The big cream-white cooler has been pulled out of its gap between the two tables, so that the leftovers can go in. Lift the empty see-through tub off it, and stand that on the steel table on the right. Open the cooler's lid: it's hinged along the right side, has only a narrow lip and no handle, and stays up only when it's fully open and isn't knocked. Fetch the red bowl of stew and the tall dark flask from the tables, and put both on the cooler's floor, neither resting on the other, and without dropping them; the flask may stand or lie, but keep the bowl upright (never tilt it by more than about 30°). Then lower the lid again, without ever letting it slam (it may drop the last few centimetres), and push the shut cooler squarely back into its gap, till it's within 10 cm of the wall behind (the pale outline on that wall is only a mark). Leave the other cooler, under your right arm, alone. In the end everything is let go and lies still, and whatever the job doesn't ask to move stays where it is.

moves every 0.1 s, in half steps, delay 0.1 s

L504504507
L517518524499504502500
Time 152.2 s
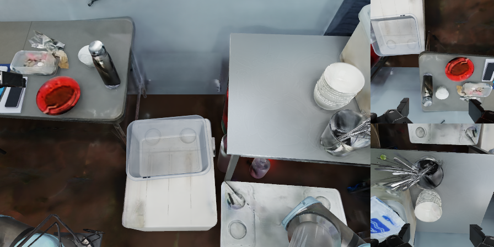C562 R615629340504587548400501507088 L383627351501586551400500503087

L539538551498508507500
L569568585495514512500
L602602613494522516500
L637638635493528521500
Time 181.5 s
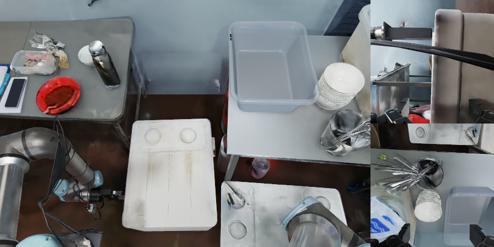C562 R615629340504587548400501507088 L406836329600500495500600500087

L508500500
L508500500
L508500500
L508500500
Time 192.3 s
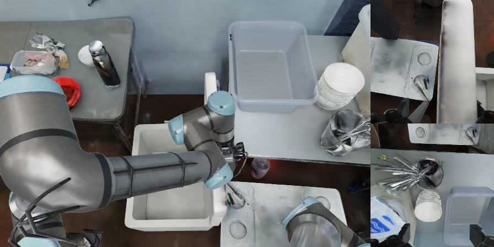C562 R615629340504587548400501507088 L519732329506597475400505495087

L508500498
L506500498
L504500499
L503500497
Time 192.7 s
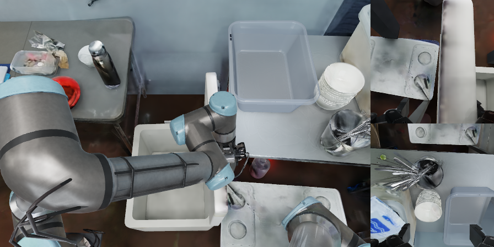C562 R615629340504587548400501507088 L520732330506597476400505495087

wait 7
L487492499495500497500
L472482497492500492500
L473482499492500492500
L477484500494500493500
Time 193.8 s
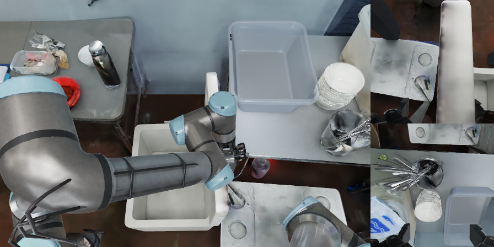C562 R615629340504587548400501507088 L519731329507596474400506495087

L485490500
L492494500
L494496502
L496498501
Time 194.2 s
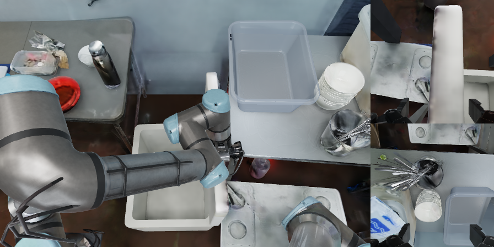C562 R615629340504587548400501507088 L518730329509596473400508495087

L496498501
hold
hold
hold
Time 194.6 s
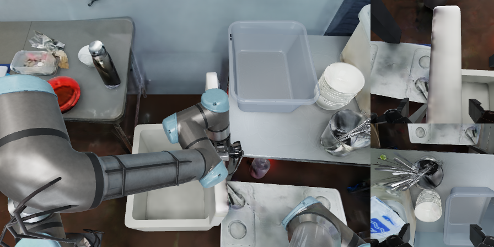C562 R615629340504587548400501507088 L517729329509596473400508495087

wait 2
L496468499
L489436499499502498500
L481394499499502496500
L477360498
L481382499
L485414498
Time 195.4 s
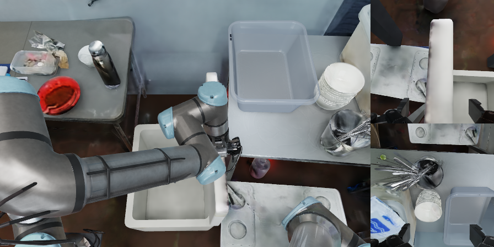C562 R615629340504587548400501507088 L515717329510596472401509495087

L491450498
L496474499
L500488500
L502494499
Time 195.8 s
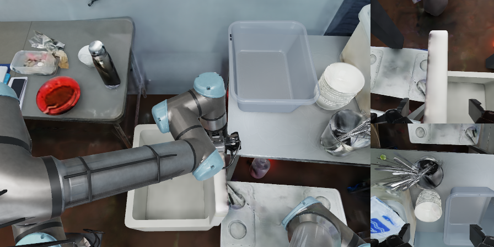C562 R615629340504587548400501507088 L514711328510595472401510496087

hold
hold
hold
hold
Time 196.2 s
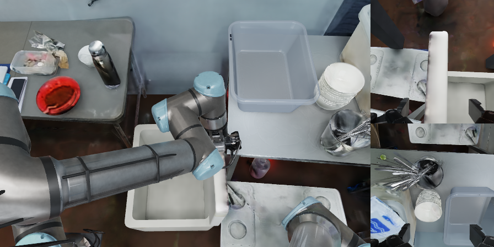C562 R615629340504587548400501507088 L514710328511595472401510496087

hold
L492502508498498499500
L468506534494496500500
L430512569487490499500
L382518607482484501500
L333520639473478499500
L289520662467472494500
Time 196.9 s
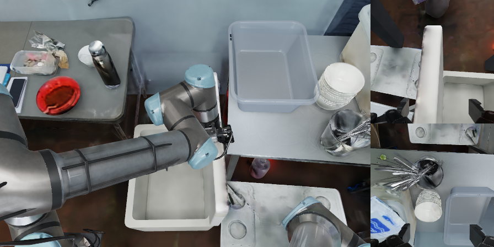C562 R615629340504587548400501507088 L505711338512594467401510491087

L324516629472478495500
L295514631470472490500
L269512626467468484500
L311508598473472485500
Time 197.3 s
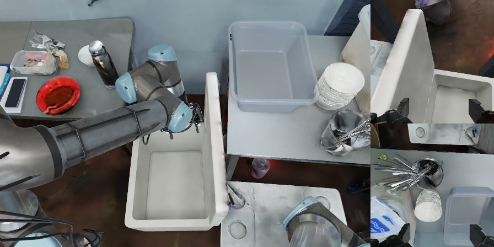C562 R615629340504587548400501507088 L481713355519588457403510478087

L284506597471468479500
L267502589472462474500
L313500566480470479500
L297498562480466474500
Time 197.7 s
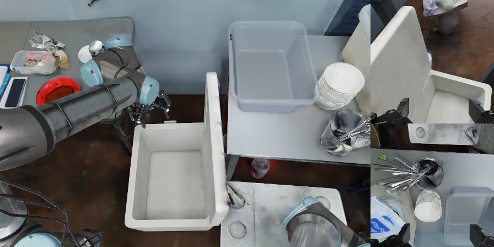C562 R615629340504587548400501507088 L455714367533581451408515464087

L295496553482464472500
L294494544483462469500
L312494533488464470500
L353494522492472477500
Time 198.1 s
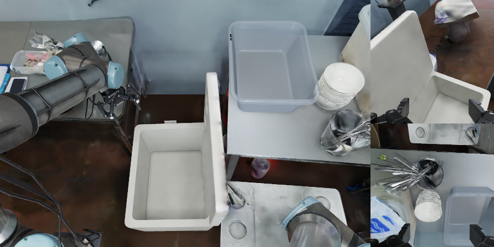C562 R615629340504587548400501507088 L431713373549572451417522449087

L402496513496480485500
L441498506497488490500
L469500502498494494500
L485502500
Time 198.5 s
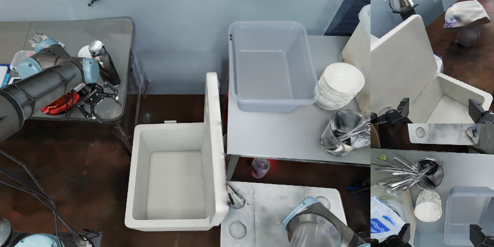C562 R615629340504587548400501507088 L420712374557568454423527443087

L494502500
hold
hold
hold
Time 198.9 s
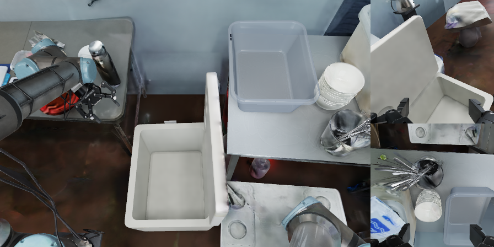C562 R615629340504587548400501507088 L419713374558567454423527442087

L494500508
L478502533507500496500
L448506568514500490500
L411510607525500485500
L368516644535500478500
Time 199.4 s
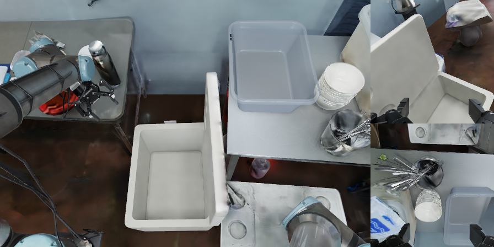C562 R615629340504587548400501507088 L415713379560567457424531443087

L321524672547502475500
L348520640540502481500
L312528645546502479500
L276536645552502479500
